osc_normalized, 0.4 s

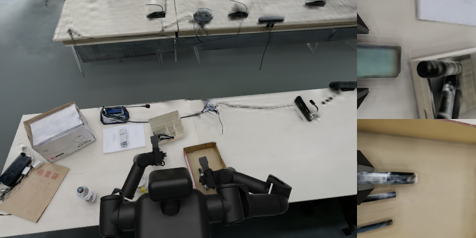R 256 -206 23, 29 6 -96, 21 -98 0, 18. L 443 82 21, 42 4 -91, 8 -100 0, 74. Camera -149 -23 1366, 54 -4 -84, -9 -100 -1

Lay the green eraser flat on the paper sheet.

[0.172, 0.065, 0.411, 0.035, -0.114, 0.021, 1.00, 0.006, -0.011, 0.012, -0.014, -0.001, -0.007, 1.00]
